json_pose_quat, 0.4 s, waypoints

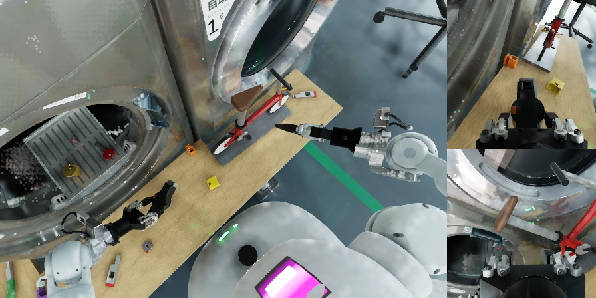R 307 -288 520, 82 45 -35, -9 -51 -86, 49. L 417 103 301, 4 -82 -57, -90 -27 33, 53. Camera 203 13 1180, 23 -20 -95, -66 -75 0
{"right": {"position": [0.307, -0.288, 0.520], "rotation": [0.418, -0.778, 0.265, -0.387], "gripper": 0.049}, "left": {"position": [0.417, 0.103, 0.301], "rotation": [0.382, 0.753, -0.467, 0.262], "gripper": 0.053}}

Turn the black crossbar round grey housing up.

{"right": {"position": [0.309, -0.235, 0.486], "rotation": [0.463, -0.769, 0.282, -0.339], "gripper": 0.048}, "left": {"position": [0.417, 0.091, 0.304], "rotation": [0.452, 0.785, -0.340, 0.252], "gripper": 0.037}}
